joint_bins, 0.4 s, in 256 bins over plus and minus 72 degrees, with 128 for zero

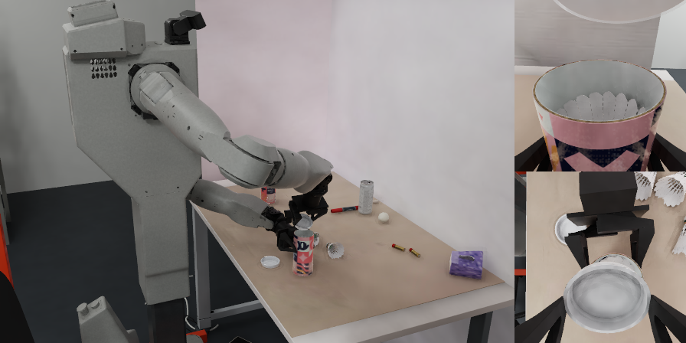R joints -41 -80 68 114 -19 -21 54, 410 -303 201, -1 43 -90, 100 -1 -1, 66. L joints 8 2 -44 -72 5 -11 43, 419 -291 93, 8 -100 -6, -100 -8 0, 68. Camera -334 -1689 941, 36 87 -34, 92 -39 0

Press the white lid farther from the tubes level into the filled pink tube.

128 129 128 126 129 129 128 176 128 128 128 128 128 128 128 172
